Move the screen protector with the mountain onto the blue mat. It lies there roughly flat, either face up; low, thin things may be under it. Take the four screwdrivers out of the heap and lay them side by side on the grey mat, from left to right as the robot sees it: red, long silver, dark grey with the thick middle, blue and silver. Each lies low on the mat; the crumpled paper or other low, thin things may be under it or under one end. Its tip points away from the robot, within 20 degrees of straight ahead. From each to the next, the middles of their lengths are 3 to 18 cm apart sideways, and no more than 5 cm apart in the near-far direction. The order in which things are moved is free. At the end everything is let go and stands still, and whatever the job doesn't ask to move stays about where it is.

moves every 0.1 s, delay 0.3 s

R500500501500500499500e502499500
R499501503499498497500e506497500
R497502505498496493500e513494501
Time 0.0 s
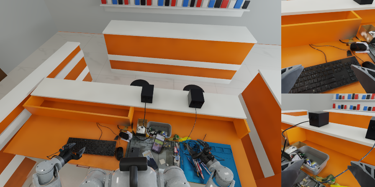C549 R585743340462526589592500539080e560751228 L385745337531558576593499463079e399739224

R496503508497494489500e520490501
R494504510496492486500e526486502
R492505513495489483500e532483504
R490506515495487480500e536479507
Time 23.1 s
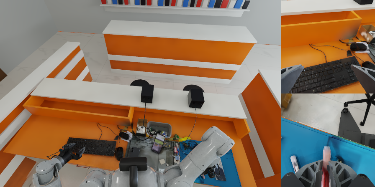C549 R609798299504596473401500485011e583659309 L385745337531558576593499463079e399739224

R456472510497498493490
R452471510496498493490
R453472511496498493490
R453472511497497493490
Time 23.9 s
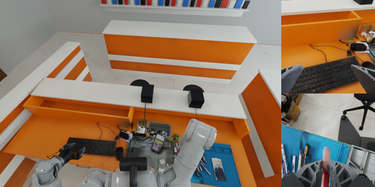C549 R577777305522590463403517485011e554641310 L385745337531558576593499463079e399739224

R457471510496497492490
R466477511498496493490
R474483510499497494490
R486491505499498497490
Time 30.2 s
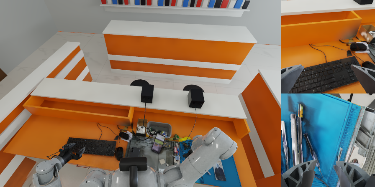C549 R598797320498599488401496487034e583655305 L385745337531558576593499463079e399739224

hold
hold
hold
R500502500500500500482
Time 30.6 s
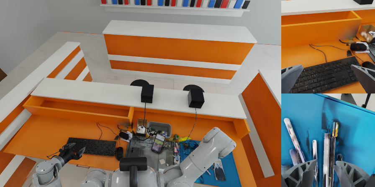C549 R605800315502599486401500486034e586660307 L385745337531558576593499463079e399739224

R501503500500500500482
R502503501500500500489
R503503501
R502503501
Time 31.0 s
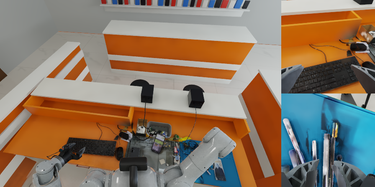C549 R605801315502599486401500486018e586661308 L385745337531558576593499463079e399739224

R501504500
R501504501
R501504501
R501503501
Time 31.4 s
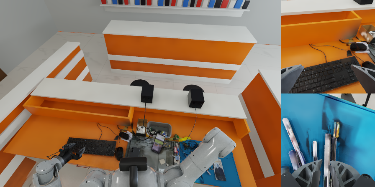C549 R606802315502599486401500487017e587662308 L385745337531558576593499463079e399739224

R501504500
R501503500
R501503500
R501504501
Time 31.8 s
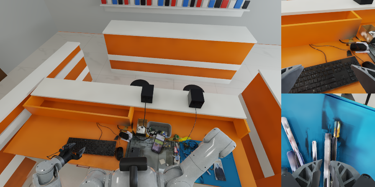C549 R606804315502599486401500487017e588663308 L385745337531558576593499463079e399739224

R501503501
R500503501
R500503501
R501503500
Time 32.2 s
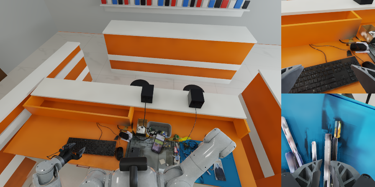C549 R606805315502599486401500487017e588664308 L385745337531558576593499463079e399739224

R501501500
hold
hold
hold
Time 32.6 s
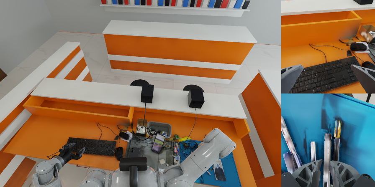C549 R606806315502599486401500487017e589665308 L385745337531558576593499463079e399739224

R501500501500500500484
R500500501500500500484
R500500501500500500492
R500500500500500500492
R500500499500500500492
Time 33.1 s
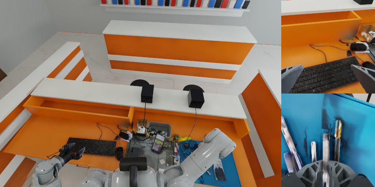C549 R606806315502599486401500487010e589665308 L385745337531558576593499463079e399739224

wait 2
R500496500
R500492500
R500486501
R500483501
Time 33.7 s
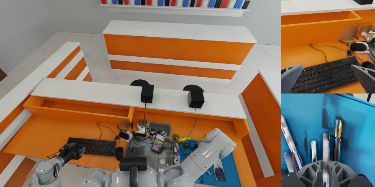C549 R606805315502599486401500487010e588664308 L385745337531558576593499463079e399739224

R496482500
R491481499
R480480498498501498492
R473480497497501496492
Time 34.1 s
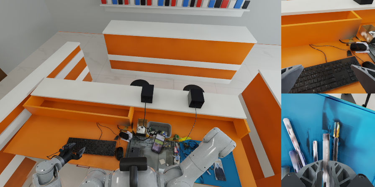C549 R605800315502599486401500486010e585659308 L385745337531558576593499463079e399739224

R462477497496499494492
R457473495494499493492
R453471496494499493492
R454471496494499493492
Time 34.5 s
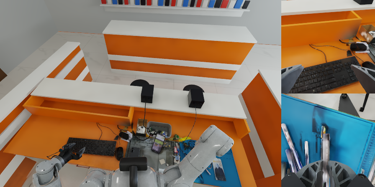C549 R596792313508598482401506488010e577652308 L385745337531558576593499463079e399739224

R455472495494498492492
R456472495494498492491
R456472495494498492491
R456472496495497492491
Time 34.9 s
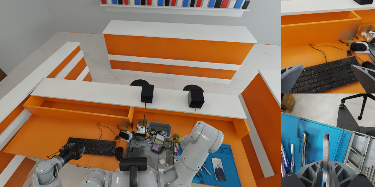C549 R577780311518594472402515488010e561642308 L385745337531558576593499463079e399739224

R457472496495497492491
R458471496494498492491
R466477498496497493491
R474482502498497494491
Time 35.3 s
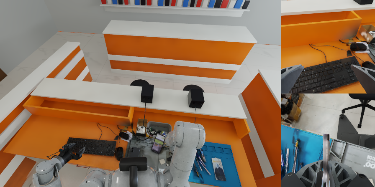C549 R559769308528589463404524486010e540636306 L385745337531558576593499463079e399739224

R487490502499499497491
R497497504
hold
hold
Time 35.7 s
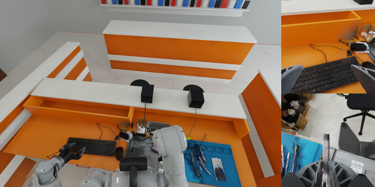C549 R548762307535584459406531483010e524634301 L385745337531558576593499463079e399739224

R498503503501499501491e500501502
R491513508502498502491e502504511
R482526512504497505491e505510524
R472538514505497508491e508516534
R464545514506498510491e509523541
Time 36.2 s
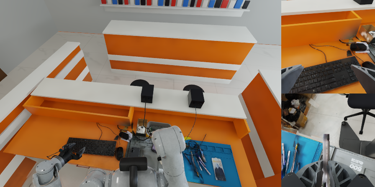C549 R547764309535586461406530483010e523636303 L385745337531558576593499463079e399739224

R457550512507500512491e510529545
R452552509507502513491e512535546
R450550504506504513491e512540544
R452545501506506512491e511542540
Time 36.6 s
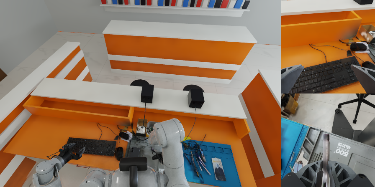C549 R534781317524593473403520483010e526644316 L385745337531558576593499463079e399739224

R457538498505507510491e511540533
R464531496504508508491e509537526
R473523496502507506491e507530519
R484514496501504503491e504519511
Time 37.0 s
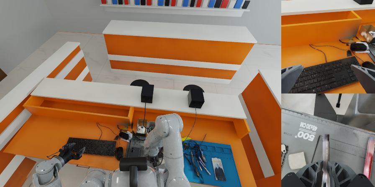C549 R515799320507598484400505492010e531657330 L385745337531558576593499463079e399739224

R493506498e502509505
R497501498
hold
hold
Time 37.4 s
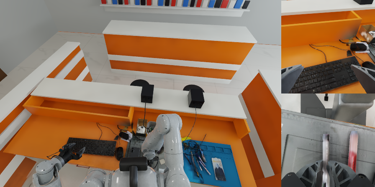C549 R508805319501599486400500498010e533666336 L385745337531558576593499463079e399739224

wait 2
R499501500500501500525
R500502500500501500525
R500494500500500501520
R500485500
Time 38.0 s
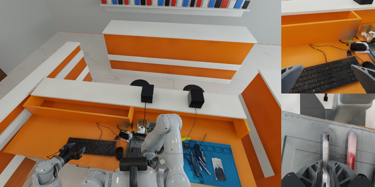C549 R508805319501599486400500499014e533666336 L385745337531558576593499463079e399739224

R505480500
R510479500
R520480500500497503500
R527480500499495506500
